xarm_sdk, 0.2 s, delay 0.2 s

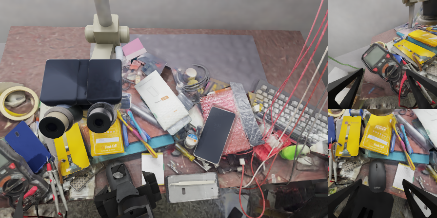R 387 -43 79, 59 17 -79, 29 -96 1, 94. L 378 236 124, 94 1 -33, -11 -94 -33, 99. Camera 353 -79 634, 38 -13 -91, -9 -99 11
right.set_servo_cartesian([386.8, -43.2, 78.7, 179.4, -38.0, 17.1])
right.set_gripper_position(802)
left.set_servo_cartesian([378.0, 236.5, 123.9, -135.0, -62.3, -48.0])
left.set_gripper_position(844)

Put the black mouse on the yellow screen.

right.set_servo_cartesian([384.4, -23.1, 74.4, 179.9, -35.6, 18.2])
right.set_gripper_position(798)
